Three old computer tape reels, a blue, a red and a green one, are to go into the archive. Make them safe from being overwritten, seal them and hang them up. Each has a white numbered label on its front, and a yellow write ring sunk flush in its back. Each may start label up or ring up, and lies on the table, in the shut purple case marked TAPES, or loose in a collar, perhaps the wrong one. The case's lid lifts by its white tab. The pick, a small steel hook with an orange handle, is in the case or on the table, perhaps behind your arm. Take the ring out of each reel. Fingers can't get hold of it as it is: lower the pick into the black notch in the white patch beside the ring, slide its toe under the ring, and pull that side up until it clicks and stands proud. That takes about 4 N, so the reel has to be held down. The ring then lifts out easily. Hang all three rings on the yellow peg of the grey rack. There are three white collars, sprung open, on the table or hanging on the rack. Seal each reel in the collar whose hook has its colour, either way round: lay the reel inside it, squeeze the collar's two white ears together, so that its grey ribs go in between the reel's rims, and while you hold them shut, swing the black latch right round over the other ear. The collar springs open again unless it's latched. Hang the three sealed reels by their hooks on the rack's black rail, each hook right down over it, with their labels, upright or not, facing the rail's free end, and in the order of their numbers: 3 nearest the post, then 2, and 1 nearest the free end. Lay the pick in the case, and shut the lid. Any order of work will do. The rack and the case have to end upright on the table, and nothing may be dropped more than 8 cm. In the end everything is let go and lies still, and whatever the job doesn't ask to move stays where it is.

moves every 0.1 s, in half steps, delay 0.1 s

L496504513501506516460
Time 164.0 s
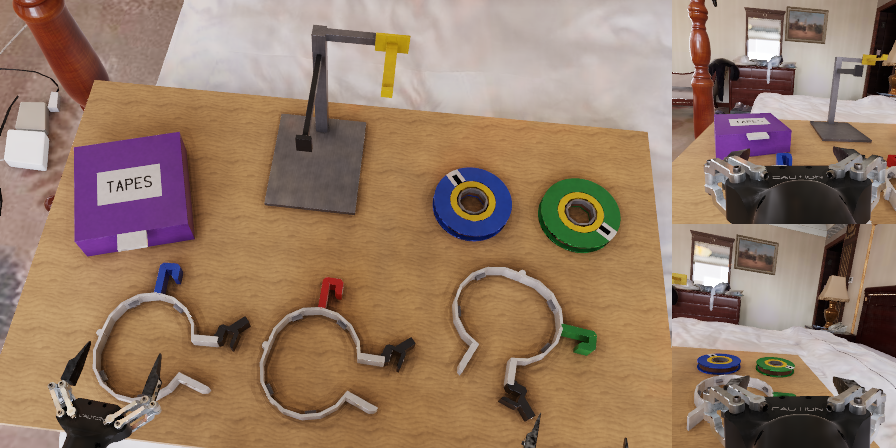C564 R572716284533505594594489468101e525685131 L429715313520512597598489482101e401683154

L495508527500514531460
L490508536501516536460e433508545
L492508536501516536462e433506547
L492510534499516537474
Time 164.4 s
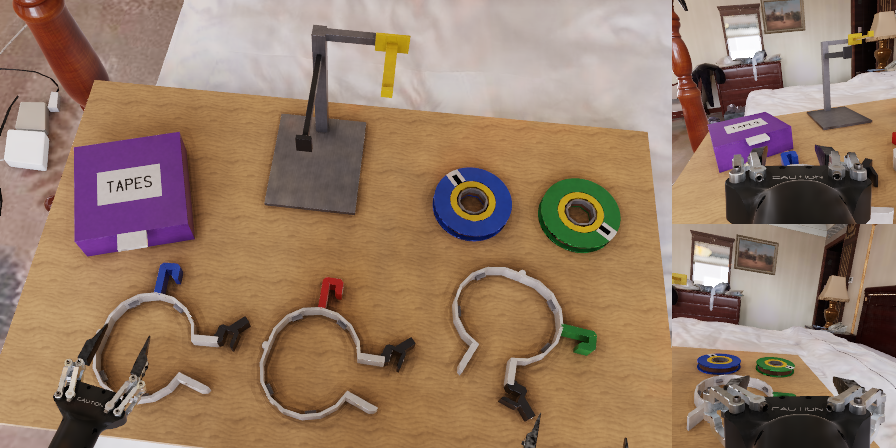C564 R572716284533505594594489468101e525685131 L429716318526517595596509473054e393684160

L492508534501516536486
L492508534501516536500
L492510534501516536500
L492508534501516536500
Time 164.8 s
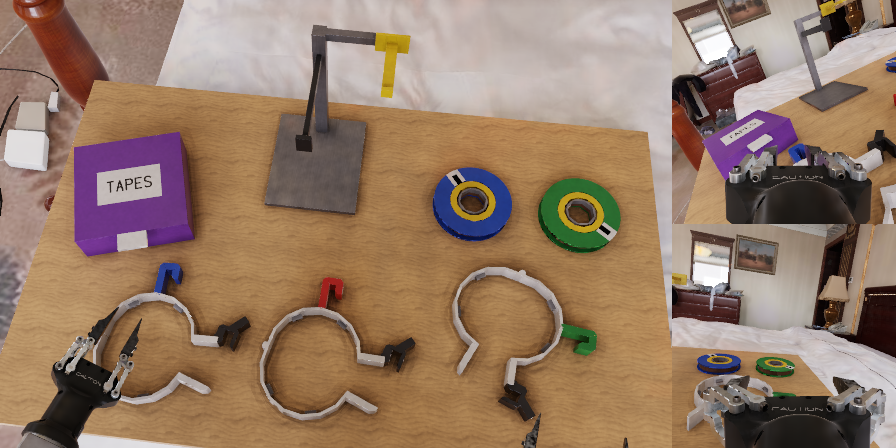C564 R572716284533505594594489468101e525685131 L429718325531525592586534462035e382685170

L492510534501514536500
L492508536501516536500
L494510534498516535500
L490508534501516536500
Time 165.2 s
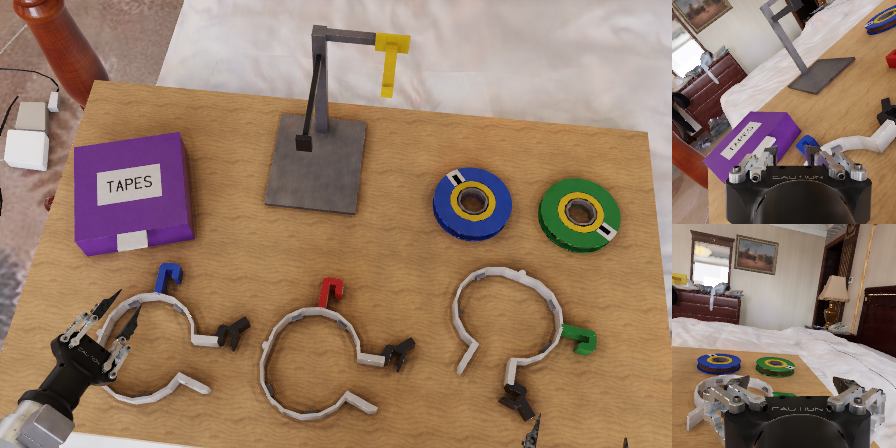C564 R572716284533505594594489468101e525685131 L428721332533534588569555453035e371683182

L492508536501516536500
L492512534499516537500
L494512534501516536500
L495506519500508520500
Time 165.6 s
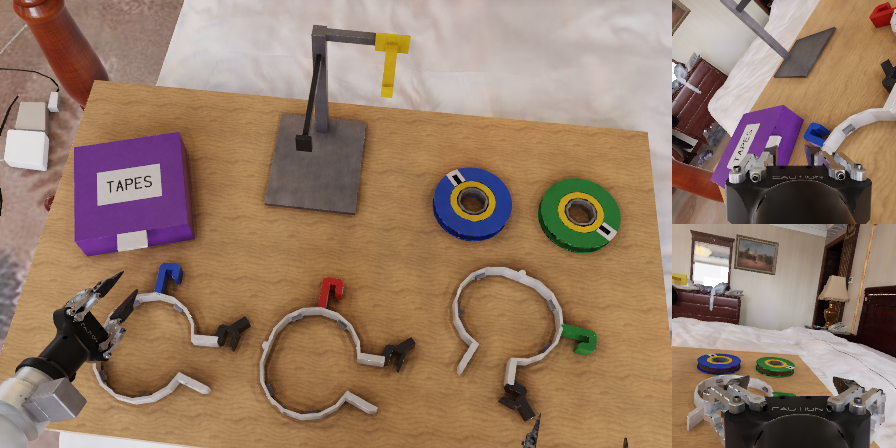C564 R572716284533505594594489468101e525685131 L427723339533543584546571446035e362679194

L497508515499508516500
L497508519498510523500
L496508521500510522500
L500504512500506512500
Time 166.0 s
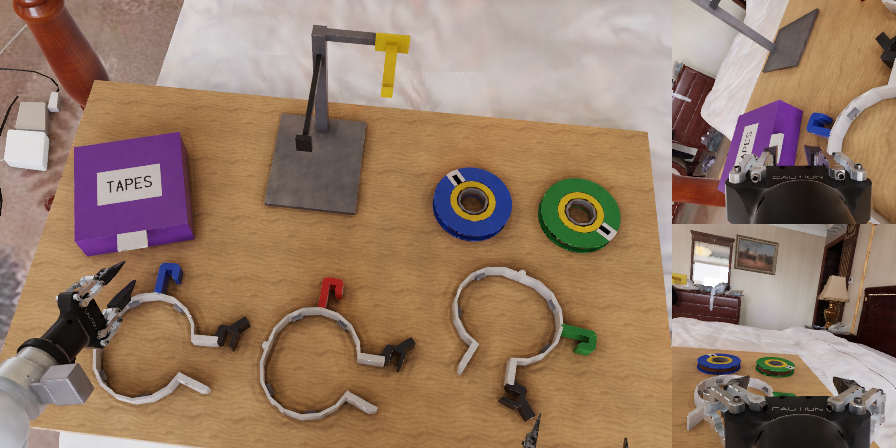C564 R572716284533505594594489468101e525685131 L427724342531548582531577444035e357674203

L498508509498504511500
L498506511499506514500
L496506513501506514500
L496506513501506514500
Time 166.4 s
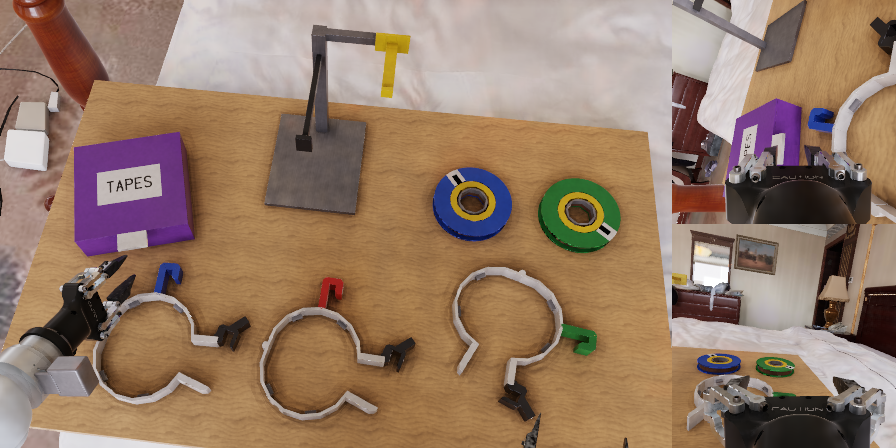C564 R572716284533505594594489468101e525685131 L427725345530551581521579443035e355671209

L496506513499506514500
L498504509499504508500
hold
hold
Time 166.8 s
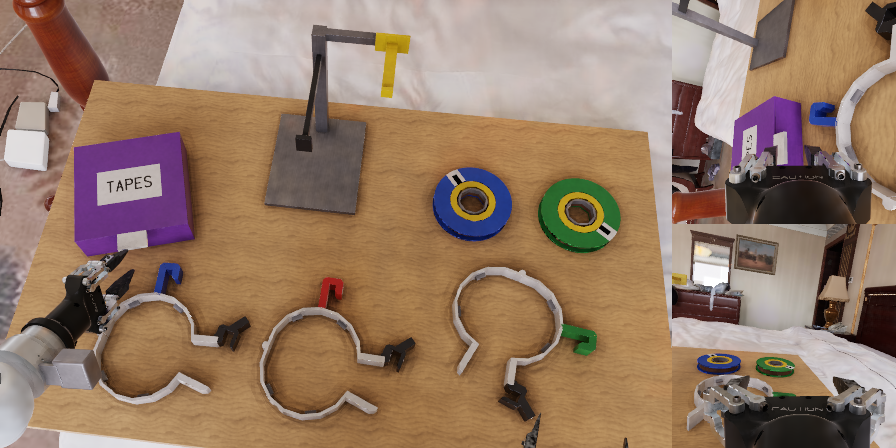C564 R572716284533505594594489468101e525685131 L426726347529553580514580442035e353669214

hold
hold
L499508527
L496516556
L491516563
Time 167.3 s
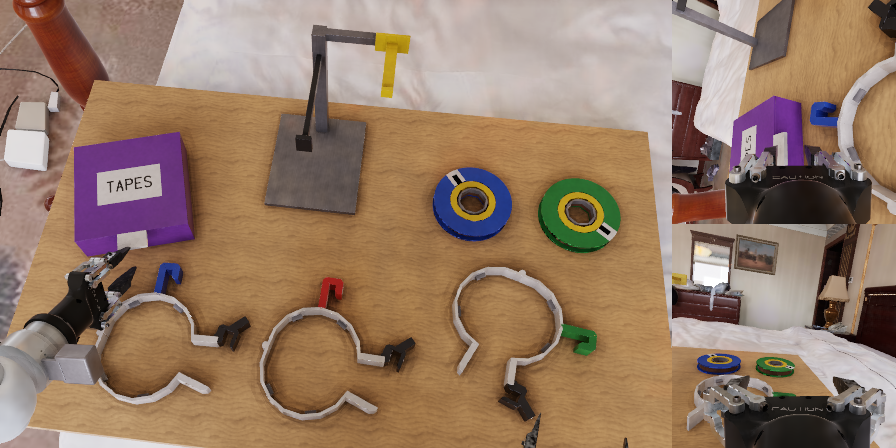C564 R572716284533505594594489468101e525685131 L426727350529553580514580442035e353669216

L493514552
L497486529496498501500
L498458511492498499500
L502428510494502499500
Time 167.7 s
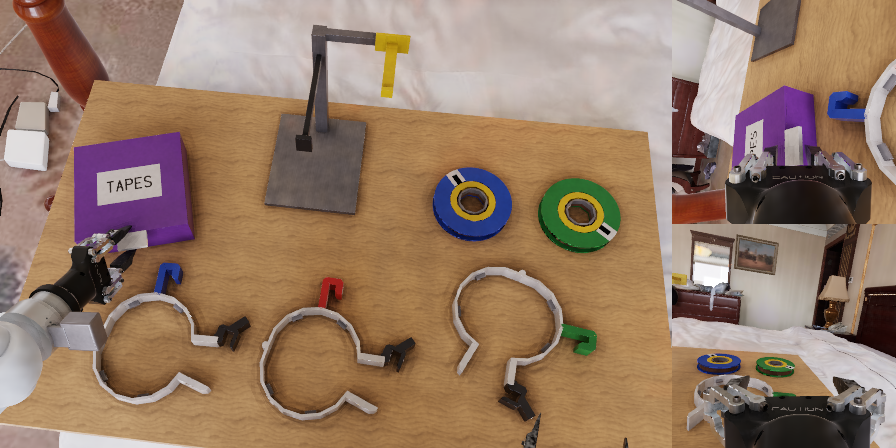C564 R572716284533505594594489468101e525685131 L425728358528555578514578440035e354671225

L499416514494502499500
L496408523492500499500
L494402532491500498500
L492400544491500498500
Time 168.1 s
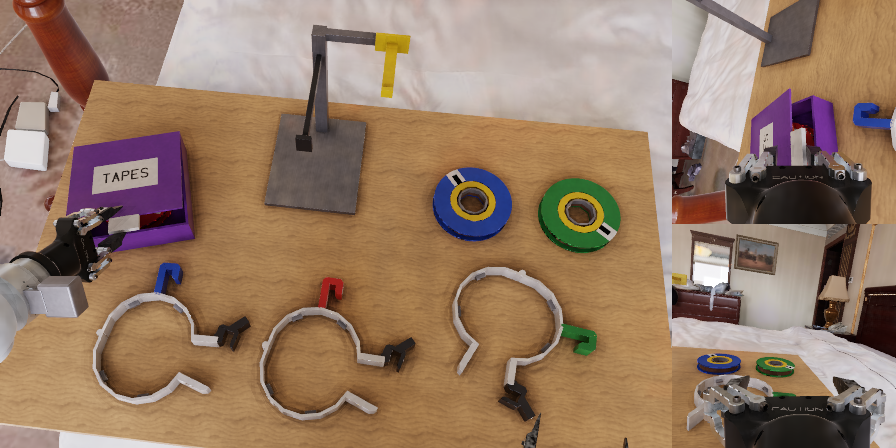C564 R572716284533505594594489468101e525685131 L425713360530561573515573433035e352664230

L487408551492498499500
L483418560490498500500
L483426564487498498500
L483432576489498496500
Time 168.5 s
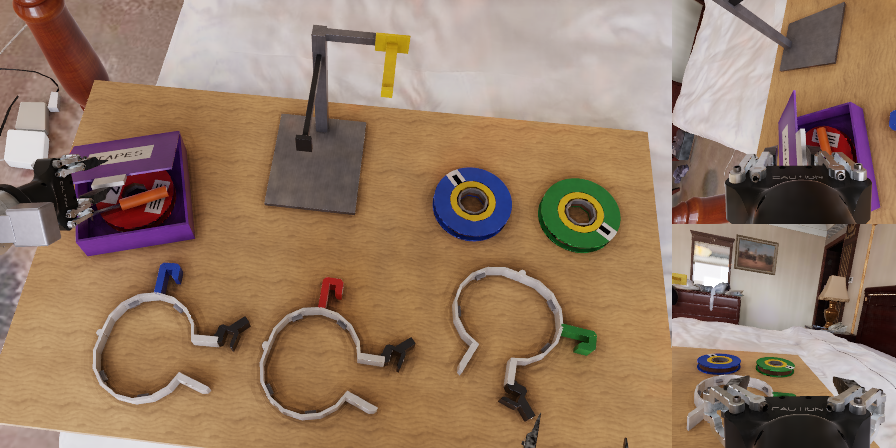C564 R572716284533505594594489468101e525685131 L423696370531567567515566427035e353661243

L484438580489498496500
L486452578489498496500
L487460574491498496500
L488472557491498496500
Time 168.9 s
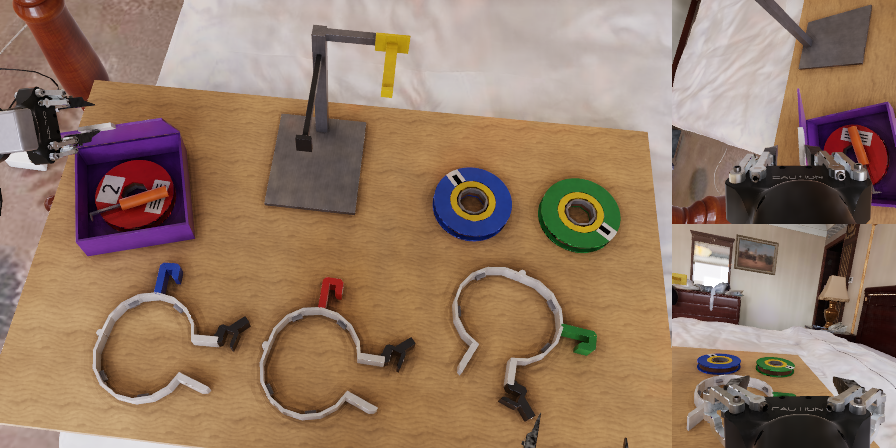C564 R572716284533505594594489468101e525685131 L421685385532572561516560421035e362667261

L488480557491498496500
L488482565491498498500
L488486559491498498500e533468557
L489494553491500498500e527462550
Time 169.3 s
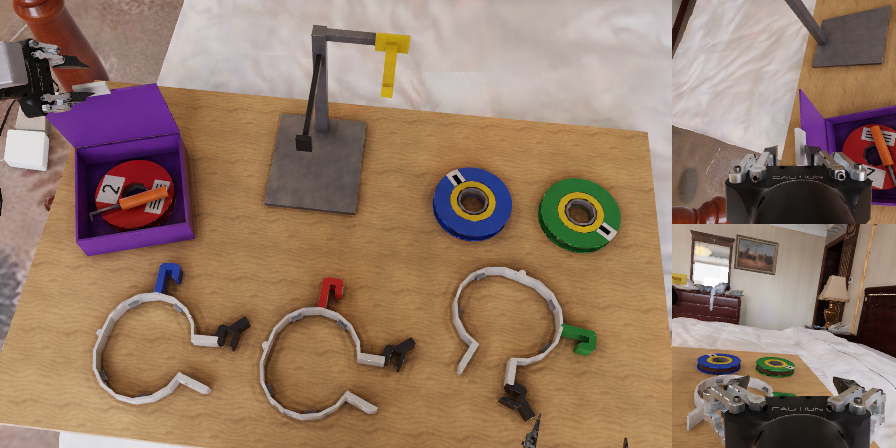C564 R572716284533505594594489468101e525685131 L419681397533575557517554418035e371666275

L485500550492500499500
L488502543491498498500
L490502534493498497500
L494502521
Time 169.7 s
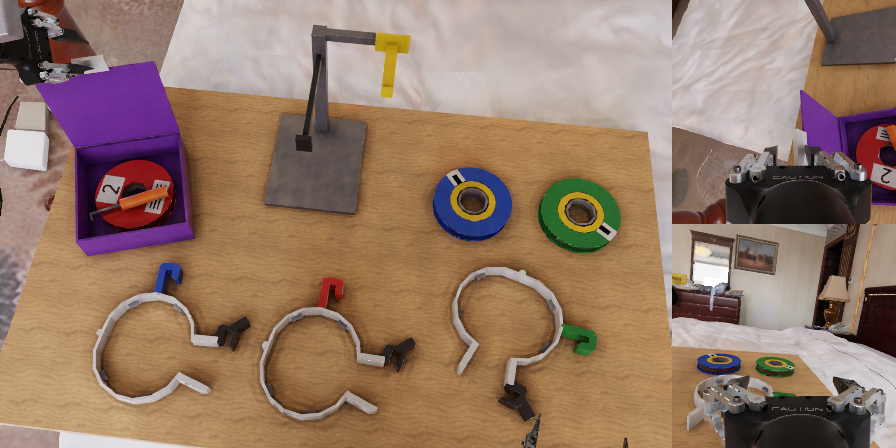C564 R572716284533505594594489468101e525685131 L417680406534578553518550415035e376660284

L495502517e504474511
L495502517496500501500e502470512
L491504516
L494502513
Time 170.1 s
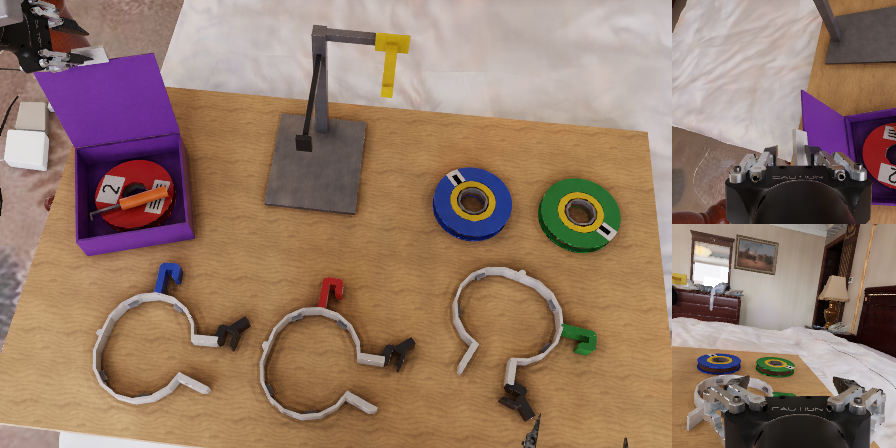C564 R572716284533505594594489468101e525685131 L416681410534579551518548414035e379656287

L496504513498498498500
L497502515
L496502513496500499500e508476513
L497502507e503480508
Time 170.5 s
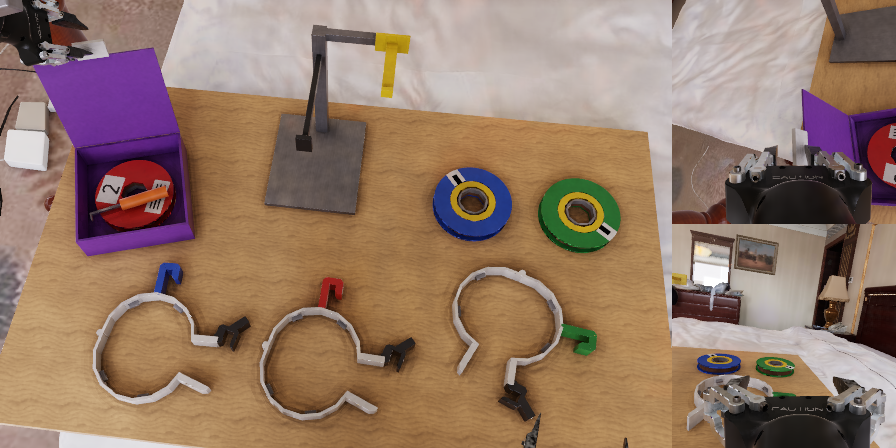C564 R572716284533505594594489468101e525685131 L416681413534579550519547414035e381654289

L494502503
hold
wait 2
L498468490
L496438480
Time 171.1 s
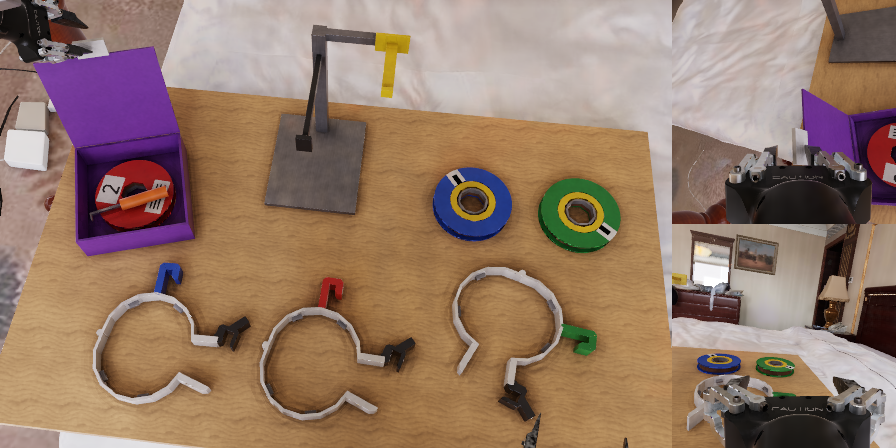C564 R572716284533505594594489468101e525685131 L415681413534580549519545413035e381651290

L502458469489494506500
L507504460476488513500
L519534458472488515500e513464514
L519540460472488513500e512462512
